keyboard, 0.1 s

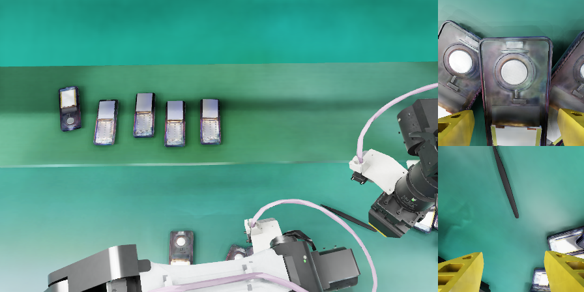R 301 642 197, 1 100 0, 70 0 72, 50. L 86 737 102, -5 98 18, 98 1 20, 66. Camera 763, 0 89 45, 100 0 0

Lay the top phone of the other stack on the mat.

L> f1 x3
